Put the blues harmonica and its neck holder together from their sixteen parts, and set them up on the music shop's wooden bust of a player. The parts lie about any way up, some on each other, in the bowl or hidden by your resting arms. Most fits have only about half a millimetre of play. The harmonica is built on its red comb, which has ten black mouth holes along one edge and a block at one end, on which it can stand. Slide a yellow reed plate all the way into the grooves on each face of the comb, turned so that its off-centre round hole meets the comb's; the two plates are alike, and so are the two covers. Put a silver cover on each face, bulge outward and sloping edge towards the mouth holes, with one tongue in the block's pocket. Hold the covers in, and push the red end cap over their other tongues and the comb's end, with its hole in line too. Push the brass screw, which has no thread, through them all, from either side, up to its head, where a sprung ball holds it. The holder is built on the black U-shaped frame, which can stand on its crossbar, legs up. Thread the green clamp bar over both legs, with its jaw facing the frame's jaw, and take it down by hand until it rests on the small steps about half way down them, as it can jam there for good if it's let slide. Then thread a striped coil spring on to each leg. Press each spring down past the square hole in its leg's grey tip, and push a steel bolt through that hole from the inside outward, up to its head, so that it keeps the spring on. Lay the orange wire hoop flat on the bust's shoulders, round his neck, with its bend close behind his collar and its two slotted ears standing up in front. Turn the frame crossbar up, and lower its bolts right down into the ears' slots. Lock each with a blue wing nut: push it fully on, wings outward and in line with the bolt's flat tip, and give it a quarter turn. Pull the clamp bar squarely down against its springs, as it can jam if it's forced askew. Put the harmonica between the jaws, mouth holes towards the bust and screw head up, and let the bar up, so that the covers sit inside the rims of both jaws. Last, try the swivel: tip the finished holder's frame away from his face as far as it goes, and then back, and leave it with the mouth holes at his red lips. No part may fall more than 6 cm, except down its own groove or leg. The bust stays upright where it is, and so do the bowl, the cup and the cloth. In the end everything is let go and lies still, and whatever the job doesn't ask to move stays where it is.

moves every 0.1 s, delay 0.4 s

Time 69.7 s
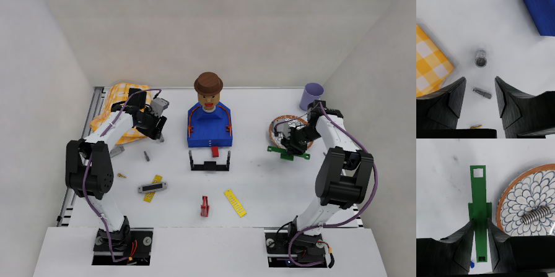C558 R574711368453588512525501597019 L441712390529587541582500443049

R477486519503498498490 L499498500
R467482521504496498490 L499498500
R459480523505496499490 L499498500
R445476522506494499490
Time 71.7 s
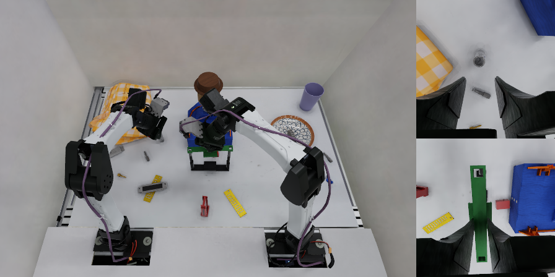C558 R496688358450586500497498600020 L441711390529586541582500442049

R497499507
R497499506
R497499506
R497498506
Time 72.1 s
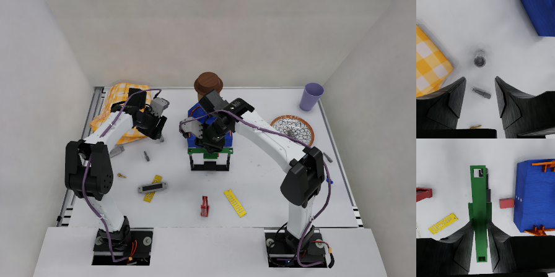C558 R496689357450587500501501600020 L441711390529586541582500443049

R497497505
R497497504
R498496503
R499497502
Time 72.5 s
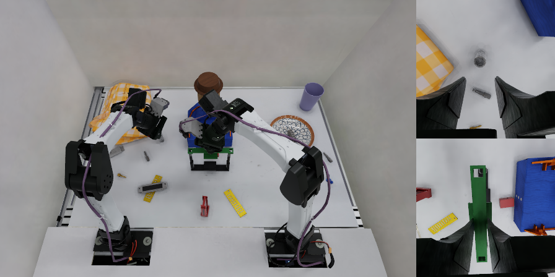C558 R496690357451587500502501600020 L441711390529586541582500443049

R499497502
R499497501
R500497501
R500498501
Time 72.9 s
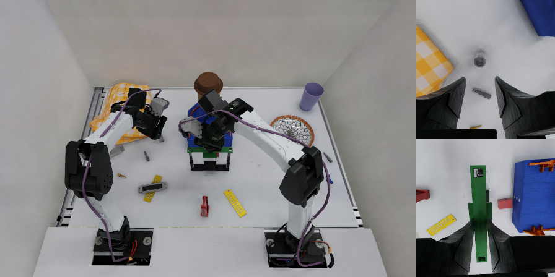C558 R495690358451587501502500600020 L441711390529586541582500443049

hold
hold
hold
hold
